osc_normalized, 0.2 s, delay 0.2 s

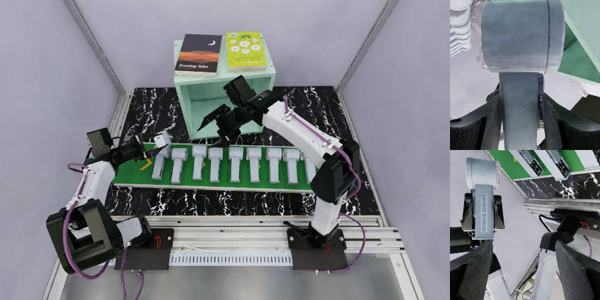R 291 79 250, 10 66 -75, -60 -56 -57, 64. L 300 243 214, 64 -67 -38, 71 32 63, 38. Camera -117 8 853, 51 1 -86, 1 -100 -1

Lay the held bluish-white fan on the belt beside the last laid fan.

[0.000, -0.077, -0.003, -0.022, -0.014, 0.012, -0.47, 0.003, 0.091, -0.033, 0.184, -0.055, -0.112, 1.00]
